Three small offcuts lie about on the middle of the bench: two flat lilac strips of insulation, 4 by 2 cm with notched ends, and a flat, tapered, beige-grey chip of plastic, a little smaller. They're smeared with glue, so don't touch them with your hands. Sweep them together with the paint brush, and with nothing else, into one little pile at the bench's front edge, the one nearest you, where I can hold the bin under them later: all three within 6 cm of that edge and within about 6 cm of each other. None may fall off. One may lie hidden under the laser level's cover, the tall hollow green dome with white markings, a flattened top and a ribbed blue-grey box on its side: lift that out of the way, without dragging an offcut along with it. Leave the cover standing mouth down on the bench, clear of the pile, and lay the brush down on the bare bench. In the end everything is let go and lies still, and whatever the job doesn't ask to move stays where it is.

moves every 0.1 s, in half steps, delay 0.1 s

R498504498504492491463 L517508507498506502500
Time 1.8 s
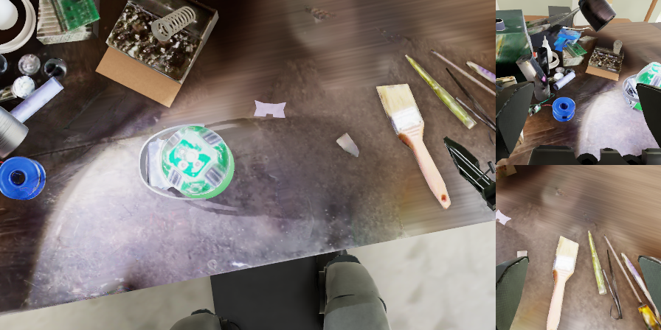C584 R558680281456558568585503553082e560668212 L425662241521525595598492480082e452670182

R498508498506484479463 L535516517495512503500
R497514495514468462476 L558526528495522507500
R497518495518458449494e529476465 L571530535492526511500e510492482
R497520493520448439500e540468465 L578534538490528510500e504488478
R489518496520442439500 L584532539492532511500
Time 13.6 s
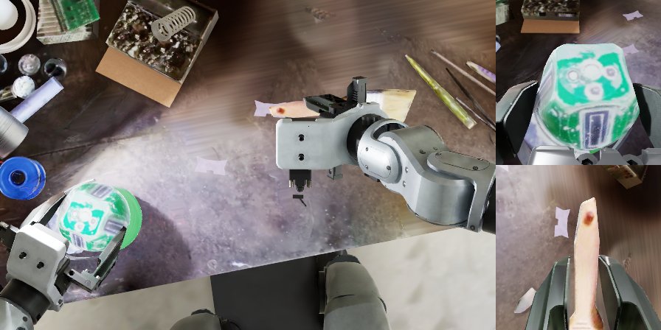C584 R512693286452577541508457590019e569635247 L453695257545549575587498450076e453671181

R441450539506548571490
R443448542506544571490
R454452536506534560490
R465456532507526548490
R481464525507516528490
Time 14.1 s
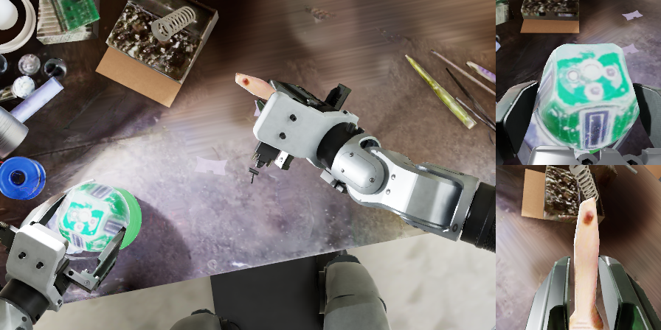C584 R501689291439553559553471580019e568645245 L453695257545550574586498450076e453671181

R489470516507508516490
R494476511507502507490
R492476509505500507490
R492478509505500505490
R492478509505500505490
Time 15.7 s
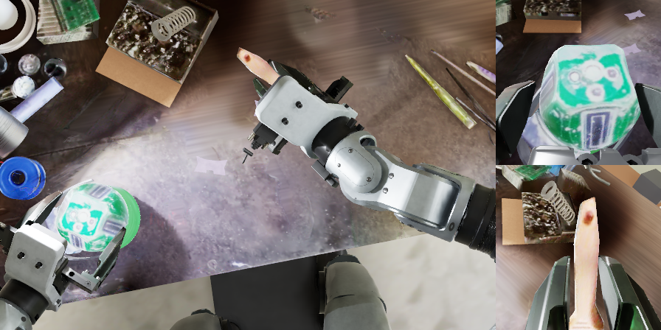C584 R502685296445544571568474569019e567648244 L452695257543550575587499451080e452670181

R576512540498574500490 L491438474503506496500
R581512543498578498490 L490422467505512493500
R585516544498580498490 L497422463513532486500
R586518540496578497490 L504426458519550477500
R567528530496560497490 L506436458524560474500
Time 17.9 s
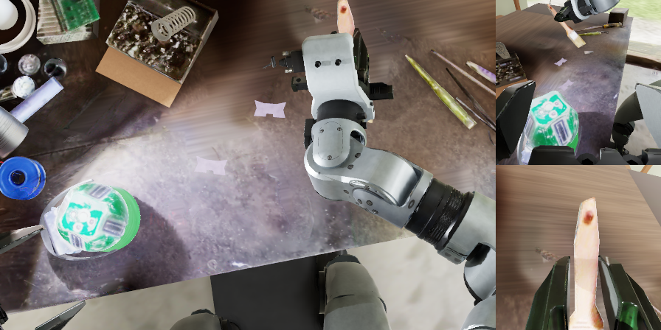C584 R525692308513545588596473500019e558659243 L452671243584523548550499413081e438661181

R496518487
R494510478
R491512465
R485508454
R480504447500496502490
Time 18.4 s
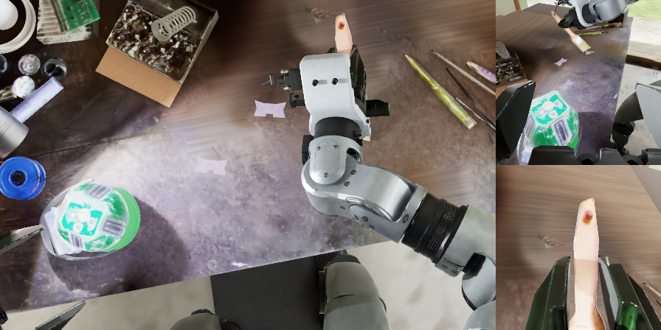C584 R525696303513545589596473499019e558661240 L452671243584523548550499413081e438661181

R477502442500492502490
R477500440500490502490
R479498441500490500490
R480498439502490500490
R480498437502490500490
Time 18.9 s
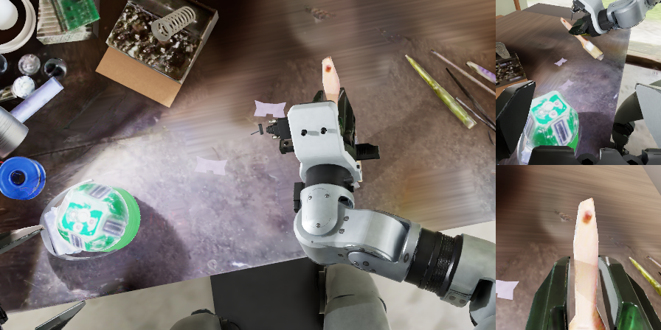C584 R521696291509545589596473504019e559663235 L452671243584523548550499413081e438661181

R480500435500490500490
R483500442500490500490
R484500448500490500490
R488496467500494502490e502510472
R493490482e501508476
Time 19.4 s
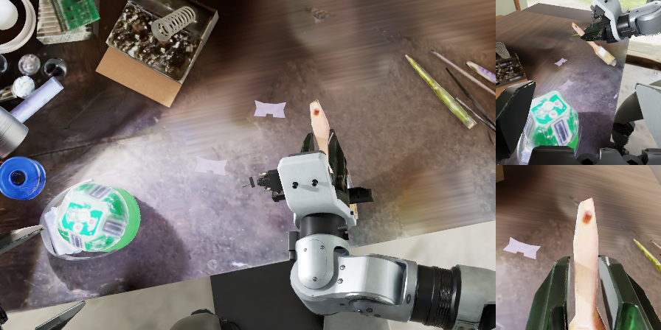C584 R518696279504545589596473509019e561664230 L452671243584523548550499413081e438661181

R497472505
R498456520
R461464523498482502490
R424474523498468502490
R388490518498454502490
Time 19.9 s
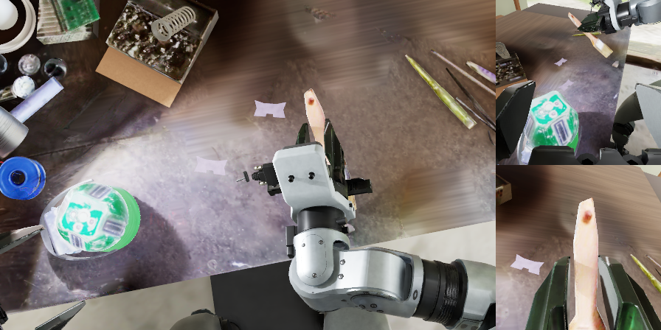C584 R514689282499542591595473514019e559664232 L452671243584523548550499413081e438661181

R377506512498450500490e449504541
R370514507496446497490e443502540
R371512511500446498490
R371508513500446498490
R373510513502446498490
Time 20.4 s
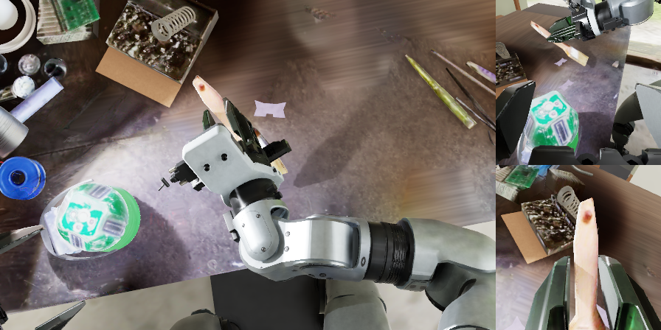C584 R486687287463541584583475549019e547663243 L452671243584523548550499413081e438661181

R373508513502448500490
R379510514502450500490
R412520511500464500490
R447532510500478500490
R477524504500490500490
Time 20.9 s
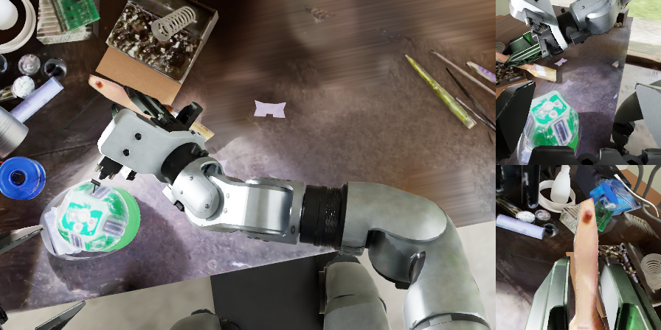C584 R460690290437540566562475574019e534659250 L452671243584523548550499413081e438661181

R487506502
R492494498
R494494499
R492494498
R492494498
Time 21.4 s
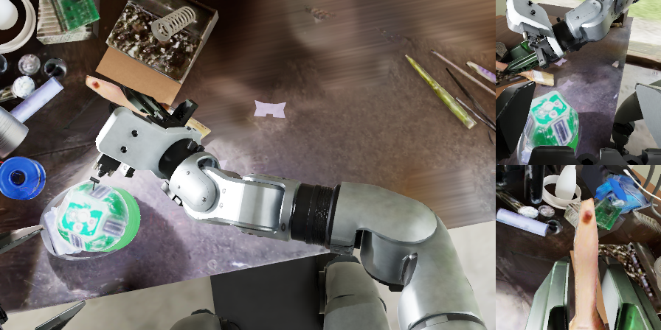C584 R459692290435540565560474576019e532660250 L452671243584523548550499413081e438661181

R496496499
R496498499
hold
hold
hold
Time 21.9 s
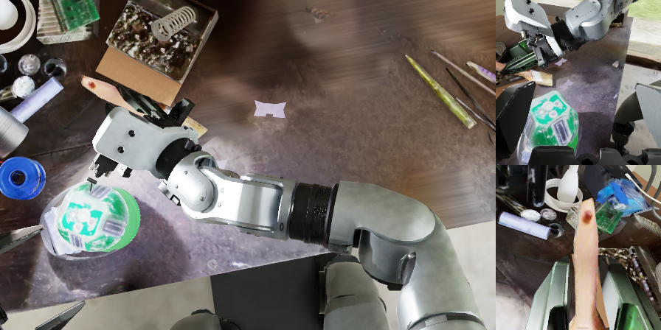C584 R458692290435540564559474576019e532659250 L452671243584523548550499413081e438661181

hold
R503510496
R505522493
R508524489
R511522488
R516514481
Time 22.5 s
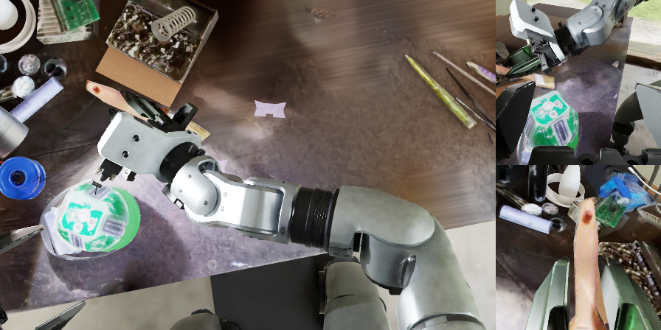C584 R459694289435540564559475576019e533661249 L452671243584523548550499413081e438661181

R521510476
R526506462498494500490
R527506455498488500490
R527504444498484500490
R528504440500480500490
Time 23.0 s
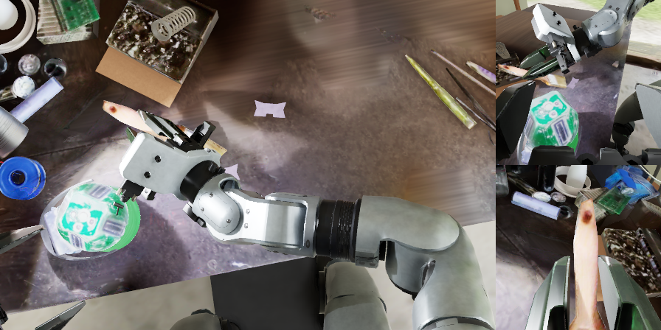C584 R464696283432540562556475579019e539662247 L452671243584523548550499413081e438661181

R529502438500478500490
R529502438500478502490
R529500438498478502490
R529500438498478502490
R533500439498478502490
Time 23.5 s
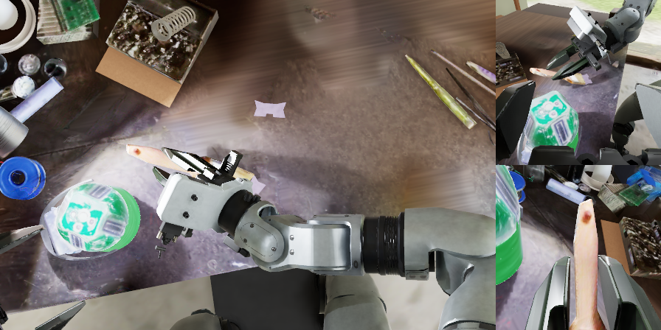C584 R471697271424540551544474586019e550660245 L452670243584523548550499413081e438661181

R533500439497478504490
R536500442498478502490
R536502442498478502490
R540502443498478502490
R542502443498478502490
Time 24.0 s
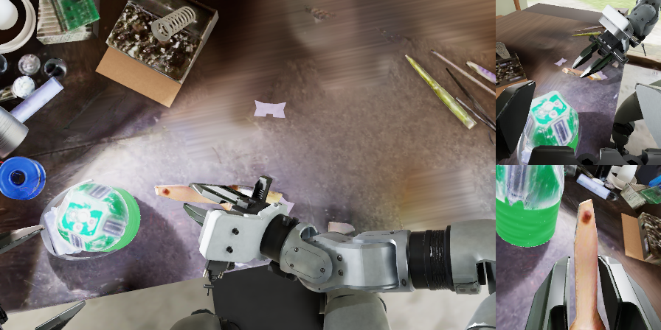C584 R480697261417540539530474592019e560656243 L452670243584523548550499413081e438661181

R546502446498478502490
R546502446498478502490
R540502453496482501490
R535502456496484501490
R522498470496490501490
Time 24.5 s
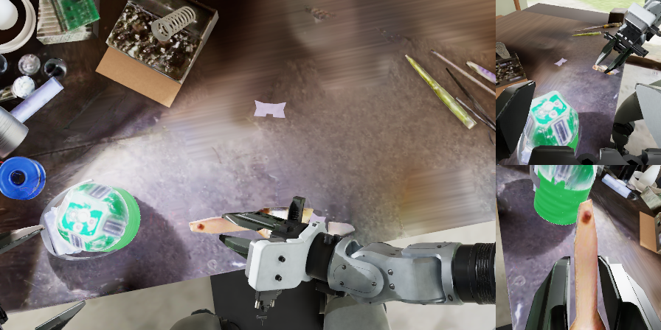C584 R489697252412539526516473595019e568651240 L452670243584523548550499413081e438661181

R512494480496494501490
R496480491
R486466497
R485468534496516499490
R489474565496532499490
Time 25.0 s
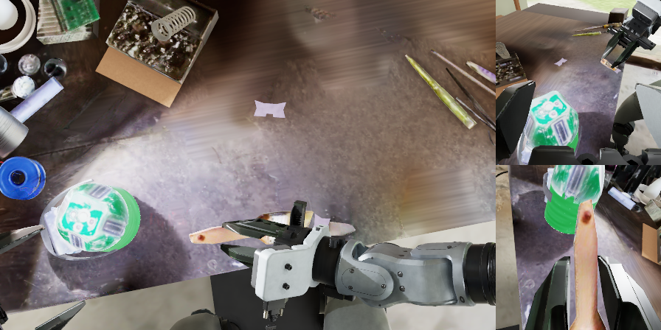C584 R489692251410537522513473595019e569648240 L452670243584523548550499413081e438661181

R496488599496548499490
R503496617498556502490
R511504631498562502490
R516508636498564500490
R515506638500564500490
